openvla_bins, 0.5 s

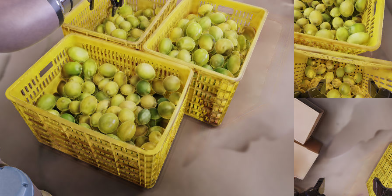R 569 -10 550, 10 22 97, -97 -20 15, 87. L -165 -318 931, -20 73 66, -96 -29 3, 78. Camera 828, 1 -64 -76

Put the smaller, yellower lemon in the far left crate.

128 128 128 128 128 128 255 161 209 61 126 84 95 229
